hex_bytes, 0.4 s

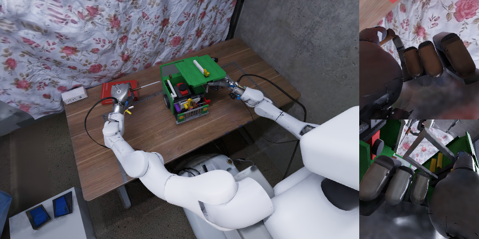R 136 702 653, -92 -2 -39, 39 -17 -91, 63, tips -72 -125 233, -71 -203 233, -25 -142 141, -5 -144 132, 11 -151 128. L -283 800 672, -2 75 66, -38 -61 69, 13, tips -66 152 213, -68 177 217, -35 149 126, -22 154 116, -3 163 109. Camera 963, 0 86 51, 100 0 0

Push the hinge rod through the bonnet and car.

800800800800800800C748008008008008008008008008008008008008008008006FE8A883D7C87CC892FFF800800800800800800800800800800800800800800800
